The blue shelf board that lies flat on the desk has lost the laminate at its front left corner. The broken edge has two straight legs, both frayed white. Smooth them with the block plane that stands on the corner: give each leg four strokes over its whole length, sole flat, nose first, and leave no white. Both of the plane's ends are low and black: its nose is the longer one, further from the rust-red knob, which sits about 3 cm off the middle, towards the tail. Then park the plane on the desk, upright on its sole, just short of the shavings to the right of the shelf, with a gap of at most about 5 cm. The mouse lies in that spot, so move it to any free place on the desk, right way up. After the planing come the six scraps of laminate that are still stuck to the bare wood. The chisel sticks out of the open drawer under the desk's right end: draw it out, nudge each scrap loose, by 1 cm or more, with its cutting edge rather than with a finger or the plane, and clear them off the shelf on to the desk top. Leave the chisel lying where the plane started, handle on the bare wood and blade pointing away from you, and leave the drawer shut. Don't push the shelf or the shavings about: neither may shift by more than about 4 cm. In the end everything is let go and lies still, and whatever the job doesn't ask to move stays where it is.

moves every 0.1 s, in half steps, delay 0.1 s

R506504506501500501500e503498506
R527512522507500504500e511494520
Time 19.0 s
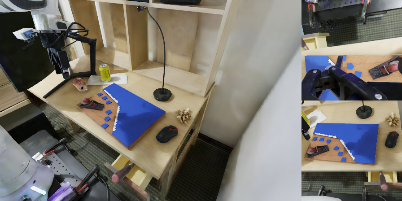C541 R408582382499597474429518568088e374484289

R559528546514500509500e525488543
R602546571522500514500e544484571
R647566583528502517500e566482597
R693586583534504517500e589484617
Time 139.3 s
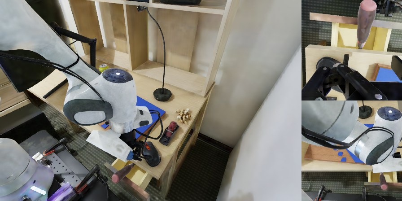C541 R474634328497600500413497548071e402482307

R488490476500498492500
R488490476500498492500
R492490477502498493500
R496490482502498493500
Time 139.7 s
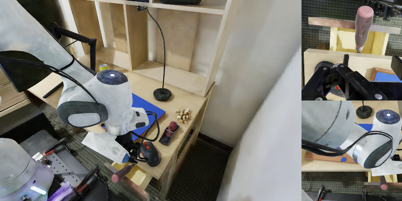C541 R472634326497600500412497548071e400482306

R499488484502498493500
R502490487500498492500
R503490489500498492500
R503490489500498492500
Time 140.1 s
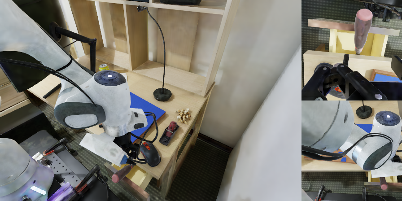C541 R471634325497600500412497548071e398482305

R504490490502498493500
R503492492
R502494493
R501496496
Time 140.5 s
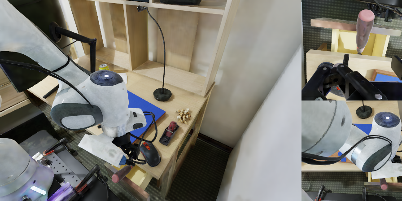C541 R472633324500600501412499547071e397481305

hold
hold
hold
hold
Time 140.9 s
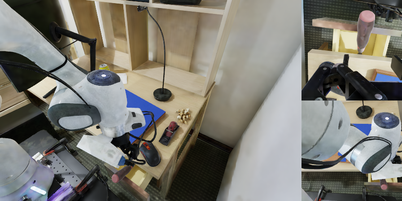C541 R472632324501600501412500547071e396481304

hold
R497524497
R494546491
R492572489499498501500
R489592486
R492600491
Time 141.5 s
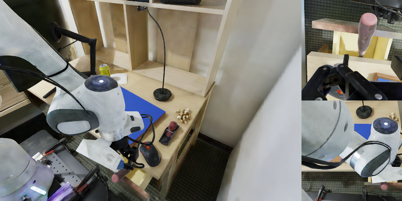C541 R471638322502600501411501546071e402482306

R494600494
R499584501
R501572507
R508562511
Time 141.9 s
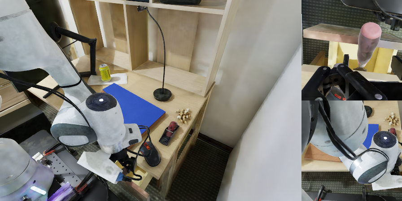C541 R469648320502600501411501546071e414485310

R510554510
R510548507
R510542507
R510538507
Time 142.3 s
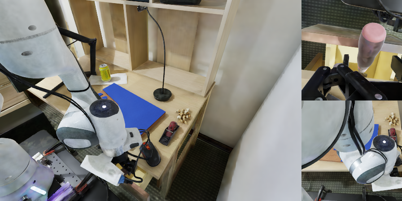C541 R469654320501600500411501545071e422489313

R508536509
R508534509
R506536509
R506530509
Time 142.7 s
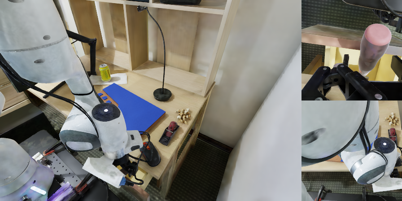C541 R469657320501600500411501545071e427491313

R506524509
R506518509
R507514510
R505512511
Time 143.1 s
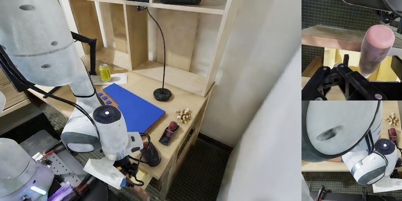C541 R469659320501600500411501545071e429492314

R504512510
R503512509
R501510504
R501508501
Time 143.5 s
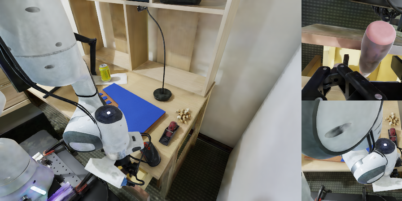C541 R470659321500600501411500546071e430493314

hold
hold
hold
R500496500
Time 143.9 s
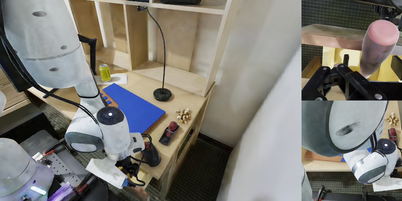C541 R470661321500600501411500546071e432494314

R500496500
R500496500
R500496500
R500496500
R500496500
R500496500
R500496500500500500460
R500496500500500500460
R500496500500500500460
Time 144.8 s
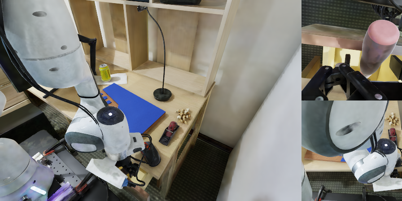C541 R470661321500600501411500546061e432494314

R499496501500500500460
R497496500500500500460
R497498500500500500465
R497498500500500500466
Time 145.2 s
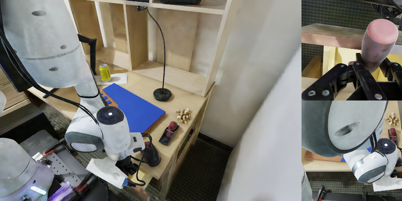C541 R470660321500600501411500546034e432494314

R497498500500500500466
R497498500500500500466
R497498500
R497498500
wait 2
R494488494
R492478489
R486466474
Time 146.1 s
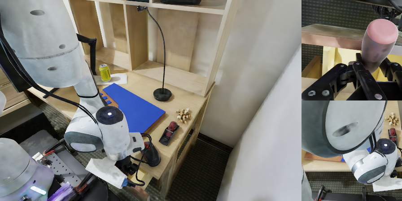C541 R470660321500600501411500546034e430493314

R482458462
R475446449499500501490
R470438440497498503490
R470424443487498510490
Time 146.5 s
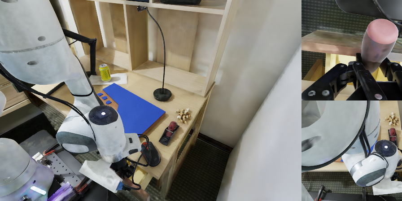C541 R467655316500600500411501547034e424489311

R470414451479500512490
R471404461472504514490e355460431
R472394457464506515490e352468434
R482388456469506511490
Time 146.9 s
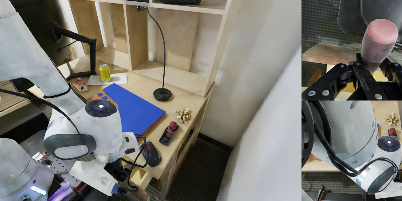C541 R462646308493599491410497543034e409484305

R494388459474506505490
R499390462479506504490
R501392463480506503490
R503390469484504501490
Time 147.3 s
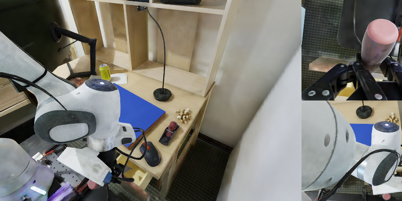C541 R458630303486597480411497545034e387482296

R507390476487504498490
R510388482492502497490
R512386486494502497490
R510386493
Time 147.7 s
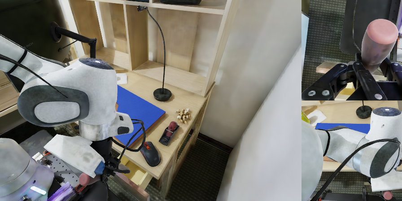C541 R457616300486596476411498546034e372484291

R508386503
R504400530501492499490
R501416552504484499490
R496444573504476499490
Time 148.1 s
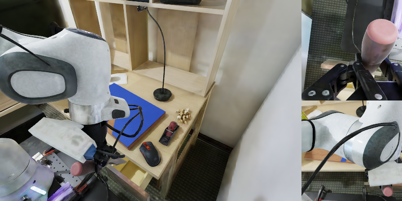C541 R456605302487596476410499544034e362488287

R493466585506474500490
R492482589506472500490
R490492590504474501490
R490498590504474501490
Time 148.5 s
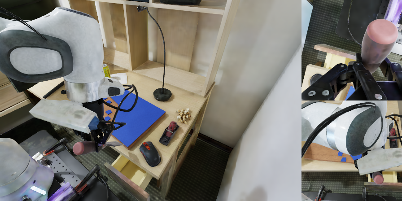C541 R453600316491597479405498530034e359490282

R493500593506474500490
R496502596508472500490
R499504599508472500490
R500504600508472500490
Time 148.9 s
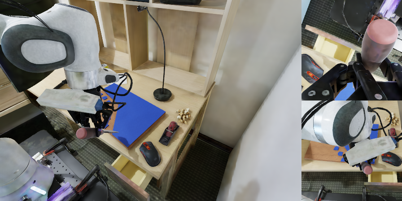C541 R450601328493598481402497518034e361490279

R500506603507472499490
R501508605506472500490
R503506606506472500490
R504506608507474502490
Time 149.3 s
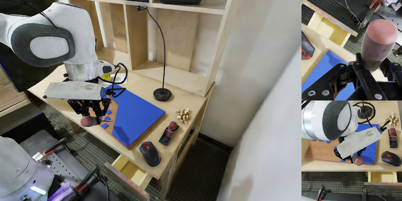C541 R446602343496599485400497502034e366488279

R504504610507474502490
R505504612507474502490
R505504615506472500490
R504506616506472500490
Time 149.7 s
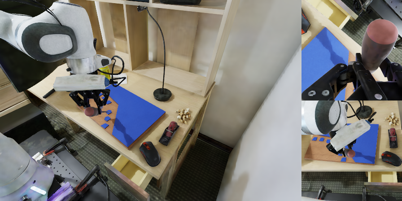C541 R443603356498599490401497488034e372486282

R503508617507472502490
R503508617507472502490
R504510619507472502490
R502510620507474502490
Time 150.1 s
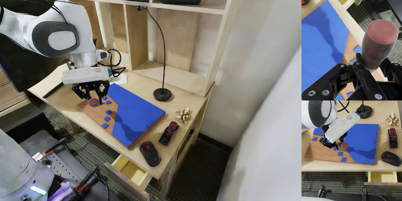C541 R440604370500600494404498473034e379484287

R501512622507474502490
R500512623507474502490
R500514620506474503490
R504512596504480501490
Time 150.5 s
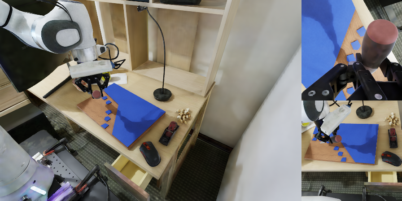C541 R438604382500600498407499462034e384482293

R506520586504482501490
R509524578503484500490
R507526574504486501490
R508524565503488500490
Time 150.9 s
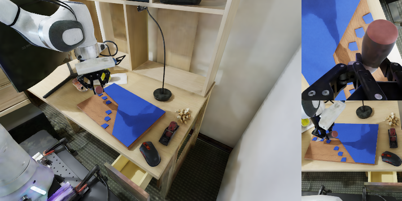C541 R437606391500600500411500453034e387481300

R509528555501492501490
R511530543
R511530537
R511530534
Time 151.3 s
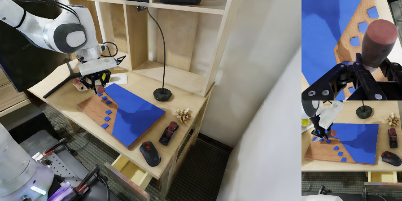C541 R436609394500600500413500450034e390481304

R511528534
R509526533
R509526533
R511520531
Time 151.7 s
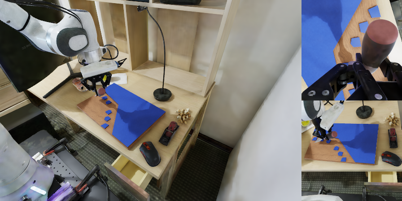C541 R436612395500600500414500450034e391481307

R509516530
R509510530
R511508528
R511506528
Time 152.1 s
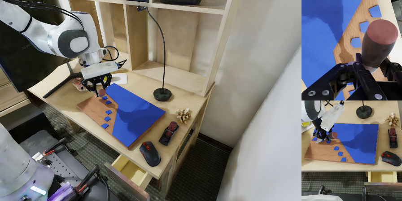C541 R436614395500600500414500450034e392481309

R510508527
R508508526
R505508517
R504506510
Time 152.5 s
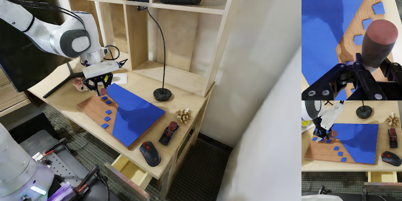C541 R437614398500600500414500450034e393481310

hold
hold
R499496496
R499494496
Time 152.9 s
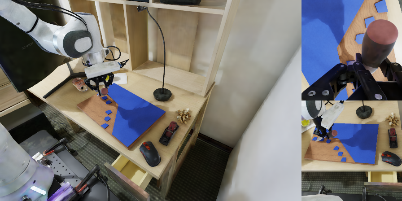C541 R438615400499600500414500450034e394482313

R499494496
R499496496
R499496496
R499496496
R499496496
R499496496
R497498494
R499500493
R497502491
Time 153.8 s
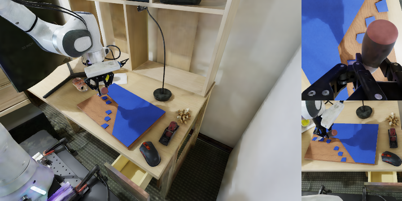C541 R438614400500600501414500450034e394482312

R497502494
hold
hold
hold
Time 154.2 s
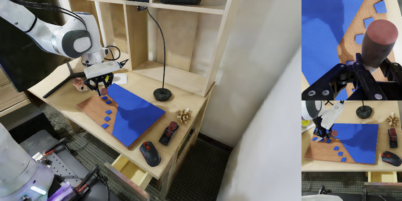C541 R437615399500600500414500450034e394482312

hold
R501512501
R501524501
R501532501
R501536504
R504534507
R504530510
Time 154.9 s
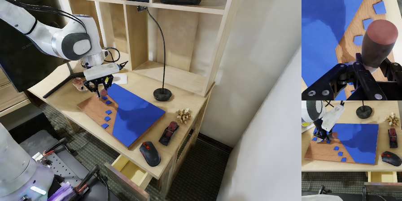C541 R437617398500600500414500450034e394482312

R503522514
R500518517
R497516523
R495516527
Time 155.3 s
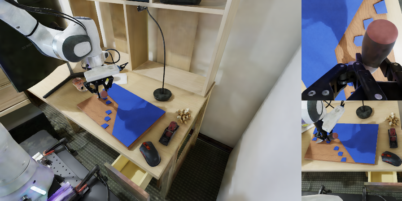C541 R437618398500600501414500449034e394482313

R490514535
R487512544
R481512558
R475512569
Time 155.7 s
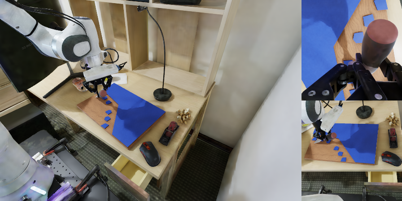C541 R435618400500600501415500448034e395482315

R469514580
R466516583500506500490
R468518582497506500490
R469520580497506500490
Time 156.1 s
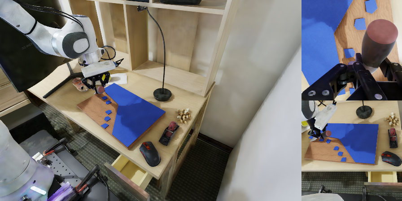C541 R429618409500600502415501447034e395483319

R481494561497506500490
R494468540497506500490
R530464510496498501490
R558466488496488501490
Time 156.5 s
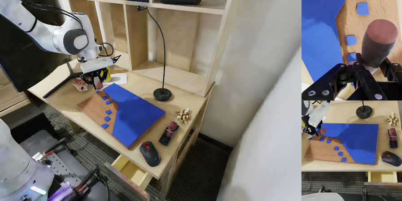C541 R427616416500600503415501447034e396483322

R570476477496482501490
R584484469496478501490
R587486466496474501490
R577490470496474501490
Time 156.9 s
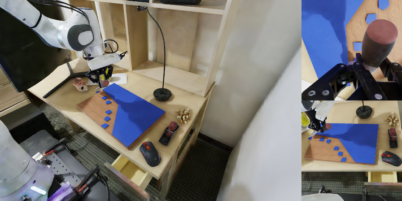C541 R437613413500600502420501440034e397483320

R580494470496472501490
R582498470496472501490
R577500473496474501490
R574504476496476501490
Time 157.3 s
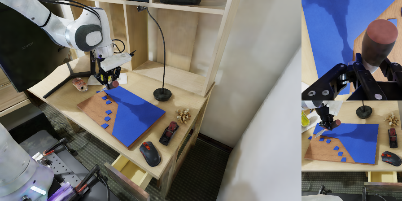C541 R449612407500600503430502428034e398483319

R565506481494478500490
R555508485494482500490
R548510489494484500490
R543512492493486501490
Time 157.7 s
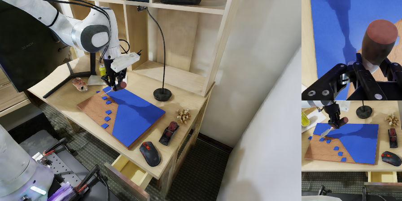C541 R457611404500600503438503422034e400483318

R540512495493488501490
R535512496493492501490
R528518500494496500490
R521522502494498500490
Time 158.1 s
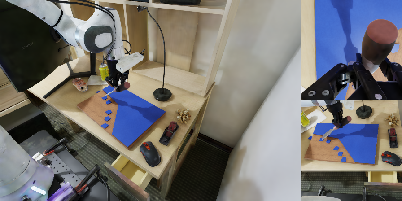C541 R460611402500600503441502419034e401483319

R517528503
R518528505
R517524506
R518520507
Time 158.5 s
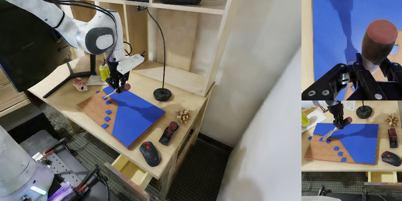C541 R460613402499600502442501419034e401484320

R520516509
R521514510
R521512510
R520512509
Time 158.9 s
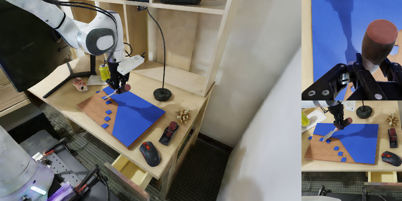C541 R460614402499600501442501419034e402484321

R514510506
R507506504
hold
hold
